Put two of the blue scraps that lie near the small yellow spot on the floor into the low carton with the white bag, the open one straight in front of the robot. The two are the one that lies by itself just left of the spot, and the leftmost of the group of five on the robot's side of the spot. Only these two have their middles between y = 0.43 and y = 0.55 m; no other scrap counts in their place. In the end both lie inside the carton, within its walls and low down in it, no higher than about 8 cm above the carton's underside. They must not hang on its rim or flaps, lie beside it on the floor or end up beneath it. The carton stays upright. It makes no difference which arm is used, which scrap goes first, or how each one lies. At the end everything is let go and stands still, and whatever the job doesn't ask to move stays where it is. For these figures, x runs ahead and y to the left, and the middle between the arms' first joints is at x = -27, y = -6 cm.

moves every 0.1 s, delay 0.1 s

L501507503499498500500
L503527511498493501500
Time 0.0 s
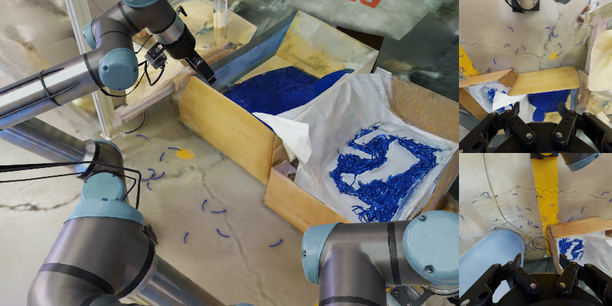C548 R588665325541587528445499584088 L482668474539588526443501582088

L505557523495484502500
L502593535493475504500
L491628545491465505500
L489609537492470505500
L472630538491464505500
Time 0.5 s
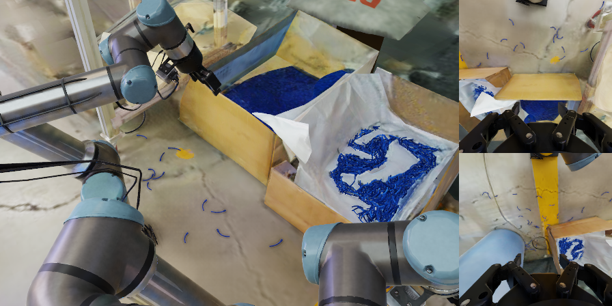C548 R588665325541587528445499584088 L483687481532591528429504570088

L475597527493473504500
L456618527493467504500
L435635522492462505500
L443611516494468504500
L424621508493464505500
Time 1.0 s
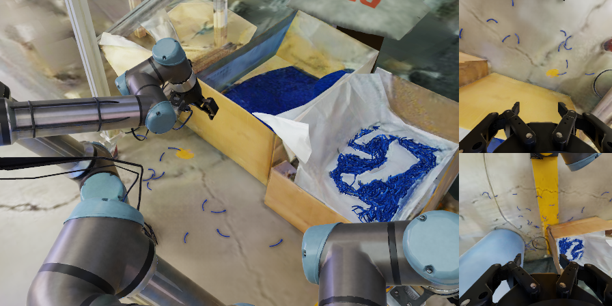C548 R588665325541587528445499584088 L471727491516594528408505538088

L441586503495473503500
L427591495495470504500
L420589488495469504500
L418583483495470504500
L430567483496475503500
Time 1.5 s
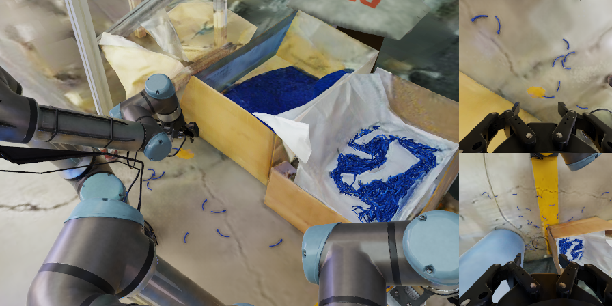C548 R588665325541587528445499584088 L453753491505596527401502511088

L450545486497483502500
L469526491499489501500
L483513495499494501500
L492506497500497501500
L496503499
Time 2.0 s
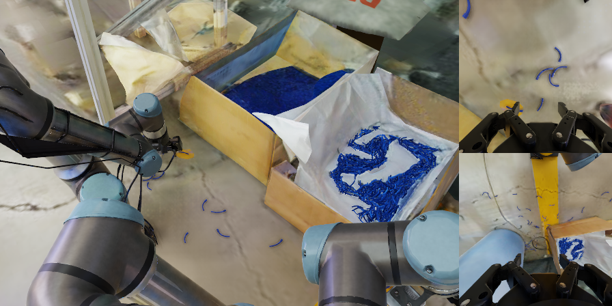C548 R588665325541587528445499584088 L438766487499597524400500493088

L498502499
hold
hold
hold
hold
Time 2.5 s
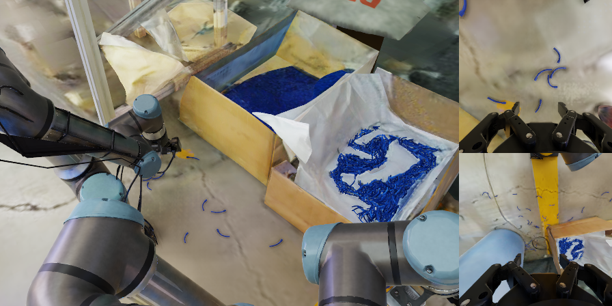C548 R588665325541587528445499584088 L438767487498597524400500492088

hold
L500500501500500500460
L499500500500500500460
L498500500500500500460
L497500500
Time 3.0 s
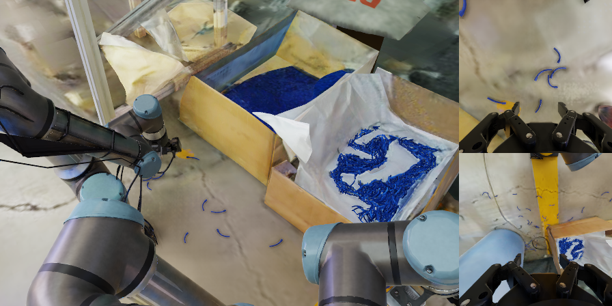C548 R588665325541587528445499584088 L438767487498597524400500492082

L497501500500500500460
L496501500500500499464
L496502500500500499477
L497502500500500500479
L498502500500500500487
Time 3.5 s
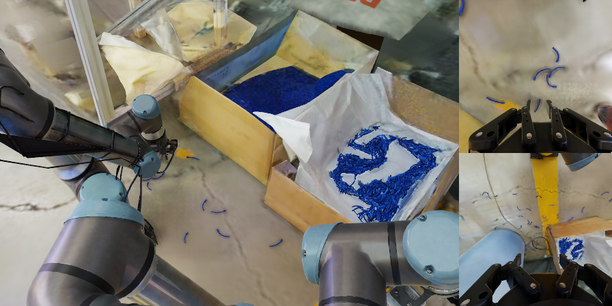C548 R588665325541587528445499584088 L437767487498597524400500492034

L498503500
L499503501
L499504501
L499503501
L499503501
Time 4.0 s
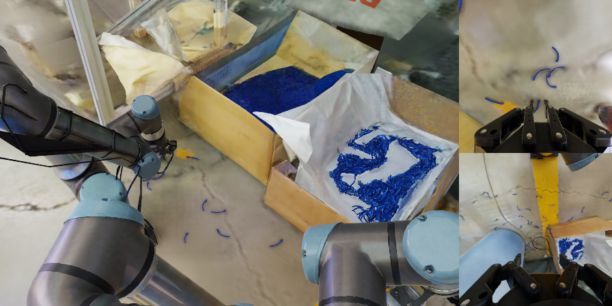C548 R588665325541587528445499584088 L436768487498597524400500492026

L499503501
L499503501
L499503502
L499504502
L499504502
